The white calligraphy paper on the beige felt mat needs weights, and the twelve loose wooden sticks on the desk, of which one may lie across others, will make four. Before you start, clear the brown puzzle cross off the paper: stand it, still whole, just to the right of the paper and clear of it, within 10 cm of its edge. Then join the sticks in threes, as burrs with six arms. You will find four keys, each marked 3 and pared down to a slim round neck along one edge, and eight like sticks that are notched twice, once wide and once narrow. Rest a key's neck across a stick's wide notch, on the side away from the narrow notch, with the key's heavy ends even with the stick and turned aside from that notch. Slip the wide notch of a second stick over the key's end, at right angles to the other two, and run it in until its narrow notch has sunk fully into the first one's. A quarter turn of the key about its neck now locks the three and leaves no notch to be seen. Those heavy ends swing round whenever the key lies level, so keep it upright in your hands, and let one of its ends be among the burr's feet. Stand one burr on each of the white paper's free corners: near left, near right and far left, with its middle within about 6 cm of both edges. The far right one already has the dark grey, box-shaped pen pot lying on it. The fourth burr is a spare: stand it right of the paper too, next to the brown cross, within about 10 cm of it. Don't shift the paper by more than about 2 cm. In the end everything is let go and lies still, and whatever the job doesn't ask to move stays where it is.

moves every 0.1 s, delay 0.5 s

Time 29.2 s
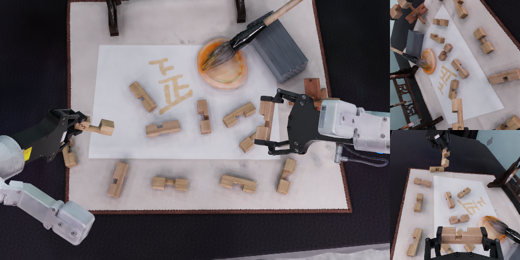C572 R520679314411537527519476595061e623621239 L450682314544570557454572447017e373614219

R474489505499504508490 L528484512516523516490e512518521
R479492503499501504490 L528484512516523516490e513517523
R490494503 L529483512516521514490
R497496502 L530483512515520514490
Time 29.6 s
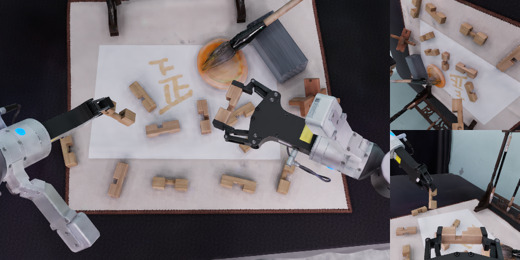C572 R506673318411508545545493589061e618631241 L461676319546567558424564486017e376621226

R500498502 L532485509510515510490
R500498501 L534484507507510506490
R500498501 L528491501504505503490
R500498501 L522496495
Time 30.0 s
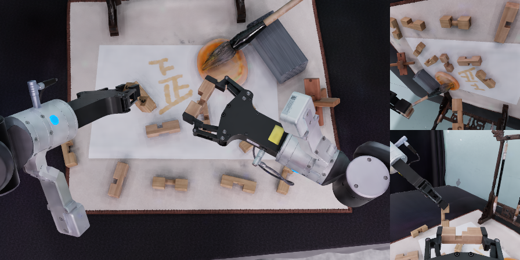C572 R496670319413501550550501587061e613638244 L472670323549566557413541527017e380627235

R500498501 L512499495
L506499497
hold
hold
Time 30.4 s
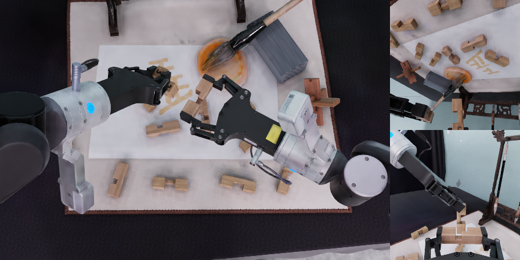C572 R496669319413500550550501587061e613638244 L484665326551565556416524548017e386631245

hold
L503499498
L505499496500499501490
L505499497
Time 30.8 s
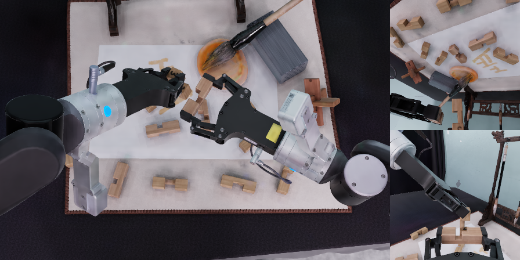C572 R495669319413500550550501587061e613638244 L488665325551565556416524549017e389633247

L506499497
L505499497
L504499497
L504500497
L505500497
L505500496
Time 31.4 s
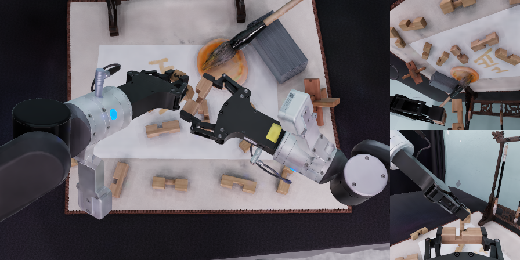C572 R495669319413500550550501587061e613638244 L490665324550565557415523548017e390633248

L504500497
L502498499
L501497499
L501496500500500501490
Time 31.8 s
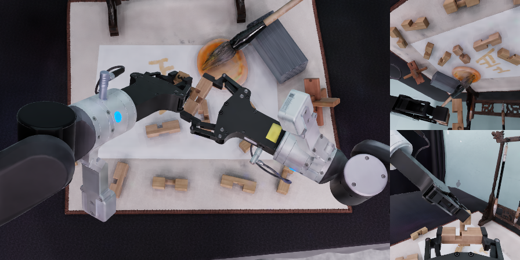C572 R495669319413500550550501587061e613638244 L491664323550565557415523548017e390634249

L501495500
L502495499503500504490
L502496499506500507490
L505497497508501508490
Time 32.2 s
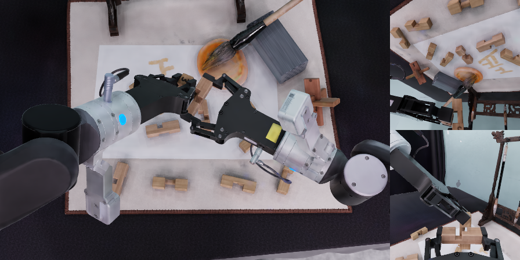C572 R495669319413500550550501587061e613638244 L493664323550565557415523548017e391634250

L505498497508500508490
L507498496507500507490
L508499495507501507490
L507500496504501504490
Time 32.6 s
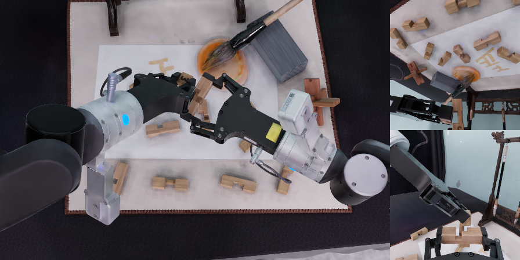C572 R495669319413500550550500587061e613638244 L493663322546566559414518548017e392634251

L507500497500501502490
L504500500497500502490
L505500500496500502490
L506499501
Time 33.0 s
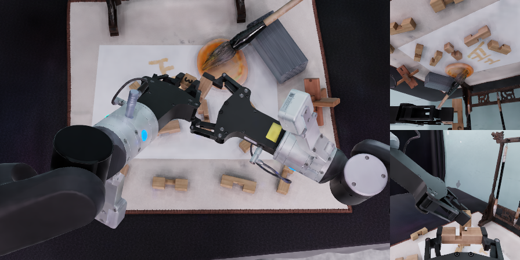C572 R495668319413500550550500587061e613638244 L494663322538565566412502548017e396635254

L507499500
L504500499
Le499495503
Le498494502
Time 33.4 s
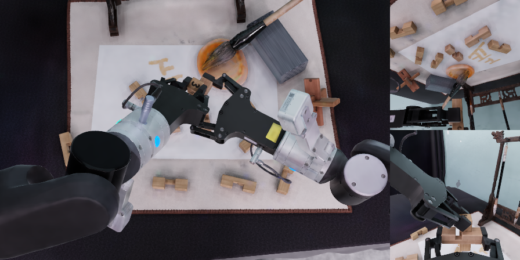C572 R495669319413500550550500587061e613638244 L496663320536567565413499549017e399636257

hold
hold
hold
hold
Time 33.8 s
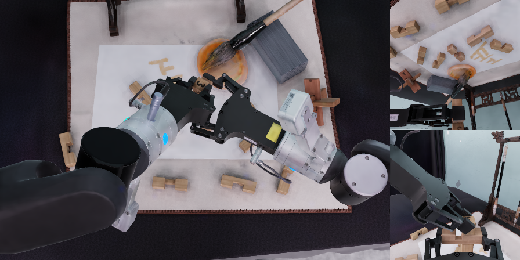C572 R496669319413500550550500587061e613638244 L498663320535567565413499549017e401636259

L500501500500500500516
L500501500500500500516
L500500500500500500512
hold
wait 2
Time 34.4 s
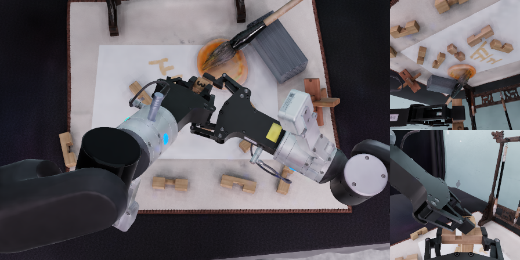C572 R496669319413500550550500587061e613638244 L498663320535567565413499549018e401635259

hold
L496494494
L493487488
L481484491498497500500
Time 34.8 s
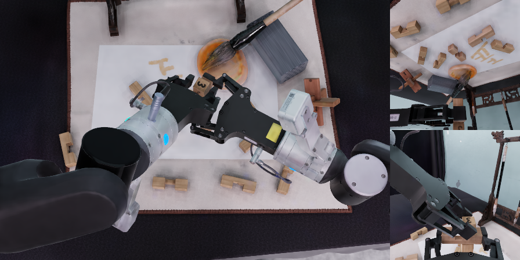C572 R496669319413500550550500587061e613638244 L498663320536567565413499549031e400635259

L470485496496494500500
R508504500500502500490 L462493509491486499500e484475499
R516508500501505500490 L461502517486479499500e491473506
R527516500500510499490 L460506525485476501500
R532520499500514499490 L463508525484476500500
R532521498500514499490 L463511527484476500500
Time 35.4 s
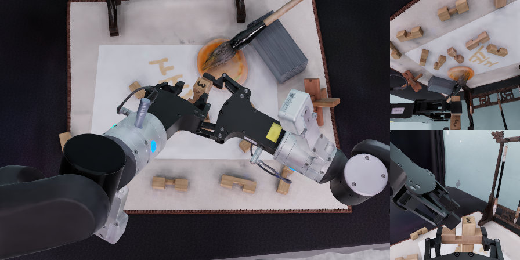C572 R496669319413500550550500587061e613638244 L493659316534570563412501547031e397632258

R529519497499512500490 L464514528485476500500
R523515497499508500490 L472522527484476500500e514470518
R517512497499504500490 L480528525483476500500e522477522
R509507499 L490532524483476501500
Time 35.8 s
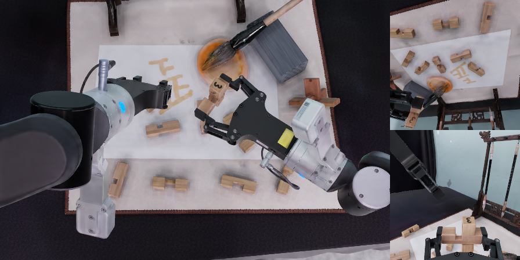C572 R503672320419499559559499581061e615637241 L478661321518583553402510518031e394621260

R504504500 L498536520483476500500
L503538516484477500500
L503538515485478500500
L504536513489484500500
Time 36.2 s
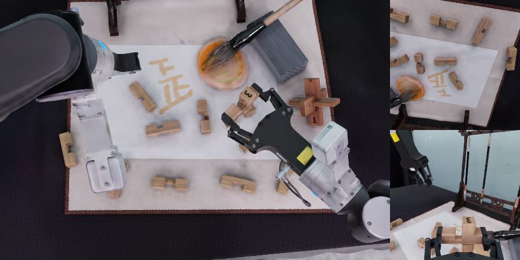C572 R514678320429499570570499571061e617637236 L466670331504594534403511480031e397608267

L503536511492489501500e536507513
L503531504495495500500e526502508
L499523504
L499512501
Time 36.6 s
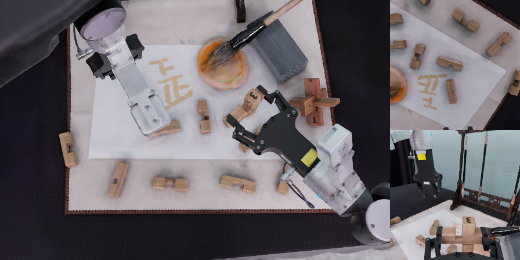C572 R515679320429499571571499571061e617637235 L465685338497600510416503446031e411607276

L501505499
hold
hold
hold
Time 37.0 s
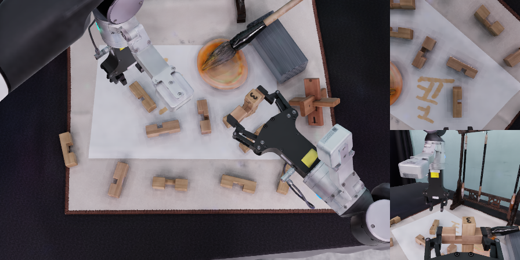C572 R515679320429499571571499571061e617637235 L466698342497600499424497435031e423609281

hold
L500510499500502500500
L500518498501503500500
L499522497
L499521498e509501502
L499518499e510499503
L497513501
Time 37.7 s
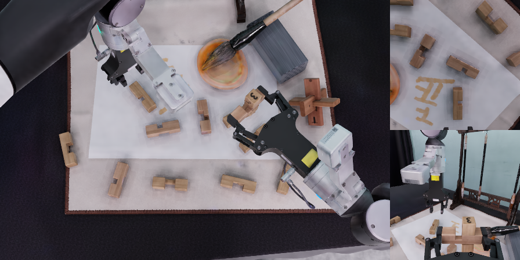C572 R515679320429499571571499571061e617637235 L466700342497600499424497436031e424610281

L499509500
L500508498
L500504499499500500468
L500502500499500500468e505494502
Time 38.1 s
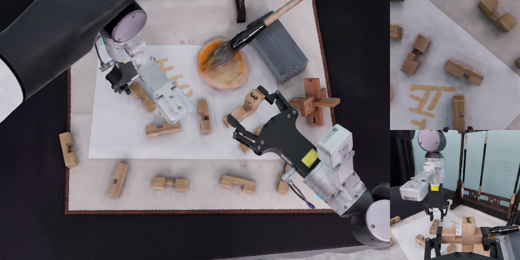C572 R515679320429499571571499571061e617637235 L466709341497600500422498437031e426612281

L500501500500500500481e504493502
L499500500501501501483
L500491500500500500483
L500483500500500500483
